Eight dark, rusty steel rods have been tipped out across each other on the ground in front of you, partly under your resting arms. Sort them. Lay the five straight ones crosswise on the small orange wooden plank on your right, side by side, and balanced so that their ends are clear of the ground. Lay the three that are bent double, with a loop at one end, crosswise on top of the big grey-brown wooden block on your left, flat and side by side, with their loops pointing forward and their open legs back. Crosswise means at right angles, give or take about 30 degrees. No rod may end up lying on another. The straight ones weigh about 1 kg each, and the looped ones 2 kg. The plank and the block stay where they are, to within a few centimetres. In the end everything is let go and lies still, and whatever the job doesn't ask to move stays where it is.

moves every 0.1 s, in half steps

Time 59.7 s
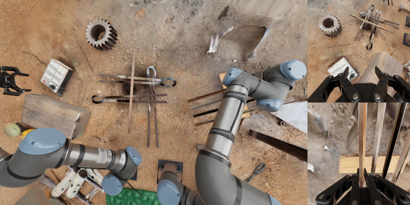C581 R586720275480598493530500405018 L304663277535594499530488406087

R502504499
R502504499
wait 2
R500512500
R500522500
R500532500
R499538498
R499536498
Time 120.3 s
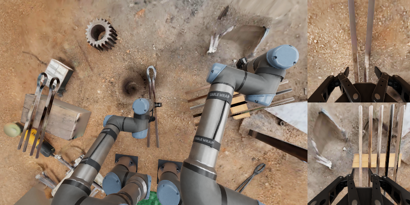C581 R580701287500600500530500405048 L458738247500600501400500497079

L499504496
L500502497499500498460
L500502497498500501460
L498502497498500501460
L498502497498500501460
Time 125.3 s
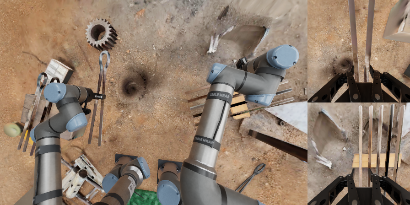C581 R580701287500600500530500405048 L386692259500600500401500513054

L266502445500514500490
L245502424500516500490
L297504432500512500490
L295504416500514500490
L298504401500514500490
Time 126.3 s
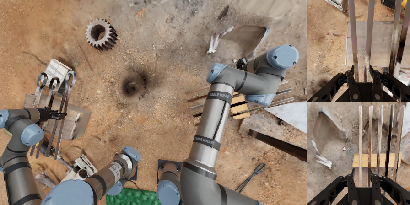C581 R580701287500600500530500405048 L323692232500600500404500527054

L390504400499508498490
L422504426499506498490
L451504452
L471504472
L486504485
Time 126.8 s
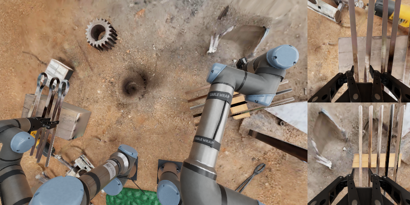C581 R580701287500600500530500405048 L312692221500600500405500530054

L492504493
L498504497
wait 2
L502502503
L502502503
L502512503
L502522503
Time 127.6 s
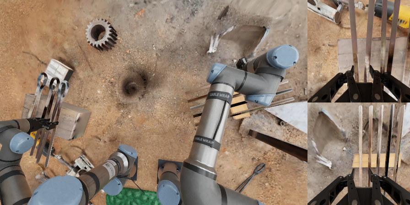C581 R580701287500600500530500405048 L311692220500600499405500531054

L502532503
L504540502
L504538502
L504536502
L504530502
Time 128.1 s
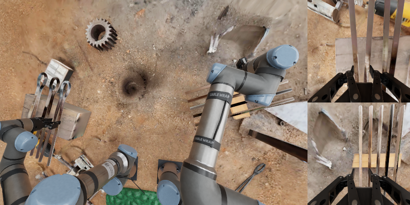C581 R580701287500600500530500405048 L311697220500600499405500531054

L504526502
L504520502
L504516502
L504512502500500500524
L504508502500500500524
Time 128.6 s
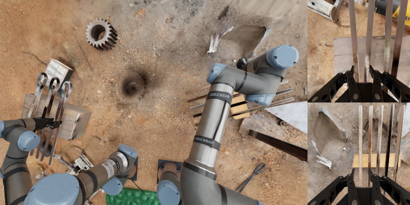C581 R580701287500600500530500405048 L311699220500600499405500531054

L504506502500500500524
L504504502500500500524
L506504501502500499520
L506504501502500499506
L506496501
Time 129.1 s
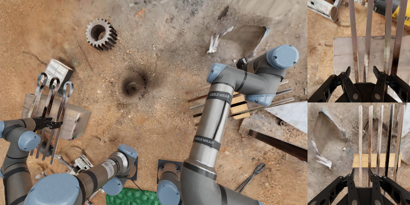C581 R580701287500600500530500405048 L310699220500600500405500531078

L506488501
L506466501
L503446500
L503418500
L503396500
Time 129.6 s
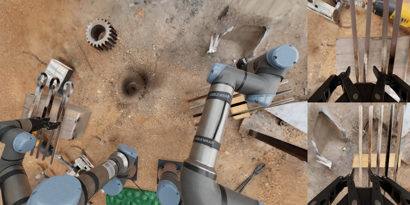C581 R580701287500600500530500405048 L311693220500600500405500531078

L503380500
L503372500
L503366500
L504364502
L504398502
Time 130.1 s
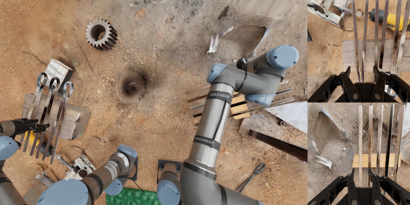C581 R580701287500600500530500405048 L310674220500600500405500531078

L504430502
L504462502
L503482500
L503492500
L503498500
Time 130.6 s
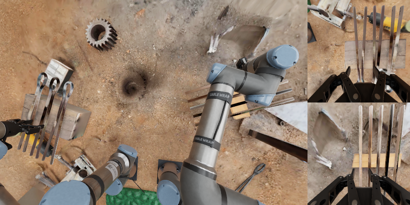C581 R580701287500600500530500405048 L311667220500600500405500531078

hold
hold
hold
hold
hold
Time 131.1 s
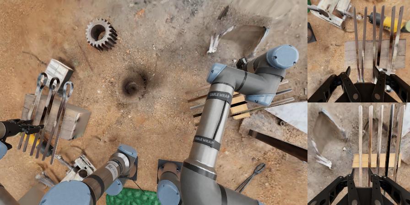C581 R580701287500600500530500405048 L311667220500600500405500531078

hold
hold
hold
hold
hold
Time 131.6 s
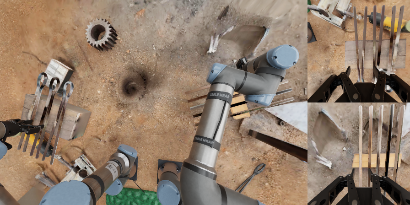C581 R580701287500600500530500405048 L311667220500600500405500531078

hold
hold
hold
hold
hold
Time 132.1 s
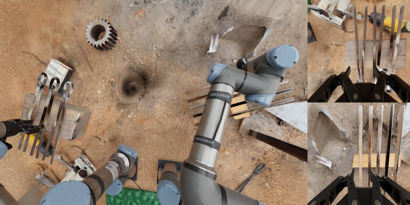C581 R580701287500600500530500405048 L311667220500600500405500531078

done
